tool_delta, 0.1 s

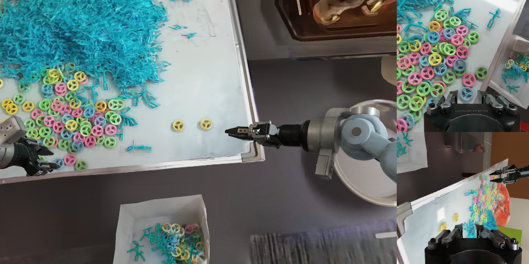R 76 1059 375, -88 43 19, -44 -90 -1, 21. L -346 1117 328, 30 94 18, 52 -1 -85, 37. Camera 1158, 0 94 34, 100 0 0

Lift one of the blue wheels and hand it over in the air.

R500500500500500500501 L497499504500500500499
